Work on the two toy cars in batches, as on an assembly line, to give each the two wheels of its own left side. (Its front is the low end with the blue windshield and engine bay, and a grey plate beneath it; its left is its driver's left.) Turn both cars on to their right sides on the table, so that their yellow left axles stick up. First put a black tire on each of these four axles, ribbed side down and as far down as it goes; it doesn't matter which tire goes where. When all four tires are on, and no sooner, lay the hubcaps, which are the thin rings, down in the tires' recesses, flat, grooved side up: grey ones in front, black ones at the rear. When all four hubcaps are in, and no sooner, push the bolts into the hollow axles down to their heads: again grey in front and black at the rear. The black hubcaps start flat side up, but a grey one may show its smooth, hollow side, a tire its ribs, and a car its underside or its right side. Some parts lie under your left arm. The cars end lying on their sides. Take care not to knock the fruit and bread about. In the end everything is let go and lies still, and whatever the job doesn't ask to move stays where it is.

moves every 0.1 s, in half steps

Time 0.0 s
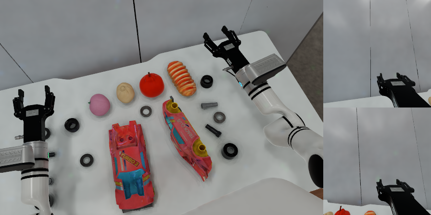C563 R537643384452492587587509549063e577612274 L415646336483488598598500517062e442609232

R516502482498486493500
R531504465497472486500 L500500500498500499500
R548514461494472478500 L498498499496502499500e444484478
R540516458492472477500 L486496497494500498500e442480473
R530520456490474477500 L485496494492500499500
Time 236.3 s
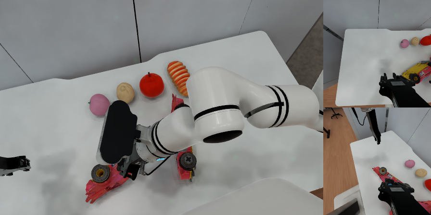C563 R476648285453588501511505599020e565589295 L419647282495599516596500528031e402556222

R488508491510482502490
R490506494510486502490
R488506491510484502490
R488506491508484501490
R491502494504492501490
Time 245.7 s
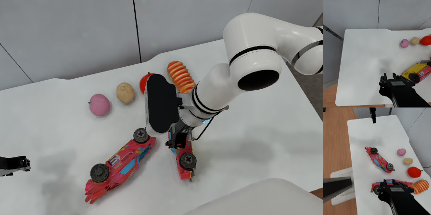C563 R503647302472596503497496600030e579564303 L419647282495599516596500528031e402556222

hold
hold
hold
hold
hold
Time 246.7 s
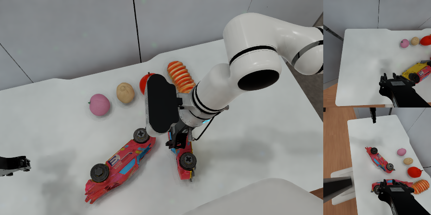C563 R503647302472596503497496600030e579564303 L419647282495599516596500528031e402556222

done
